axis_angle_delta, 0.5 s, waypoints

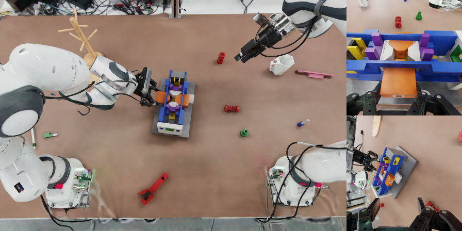R 450 -273 272, -25 64 -72, 36 -63 -69, 70. L 347 94 104, -11 -70 -70, -99 14 1, 61. Camera -86 22 1039, 34 0 -94, -1 -100 0

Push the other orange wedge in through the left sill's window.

right gripper: 7.0
left position: -0.1 -0.7 0.0; rotation: 0.38 -0.55 -0.74 2.0; gripper: 2.0
